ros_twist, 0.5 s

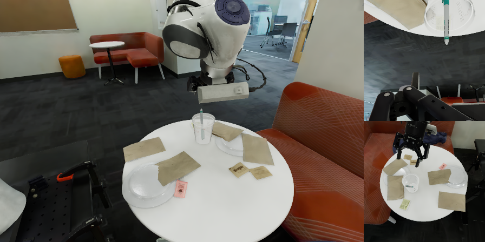R 650 112 231, 27 60 -76, -92 38 -3, 88. Camera 299 -398 489, 37 77 -52, 89 -45 -4

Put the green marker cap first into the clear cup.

twist: {linear: {x: 0.000, y: 0.000, z: -0.001}, angular: {x: 0.00, y: 0.00, z: 0.00}}
gripper: {position: 0.088}
